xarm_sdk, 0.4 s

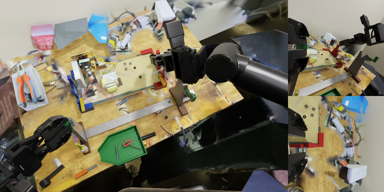R 614 -142 141, 71 10 -70, 14 -99 -1, 33. L 376 216 225, 62 -72 -30, -52 -9 -85, 10. Camera 157 24 823, 40 -9 -91, -21 -98 0
right.set_servo_cartesian([613.6, -142.1, 141.4, -179.4, -45.5, 7.7])
right.set_gripper_position(340)
left.set_servo_cartesian([376.5, 216.4, 224.8, -109.8, -25.9, -130.3])
left.set_gripper_position(105)

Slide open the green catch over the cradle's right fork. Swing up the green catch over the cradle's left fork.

right.set_servo_cartesian([613.6, -142.2, 141.2, -179.5, -45.5, 7.7])
right.set_gripper_position(347)
left.set_servo_cartesian([356.7, 217.8, 213.3, -99.9, -12.2, -132.6])
left.set_gripper_position(57)
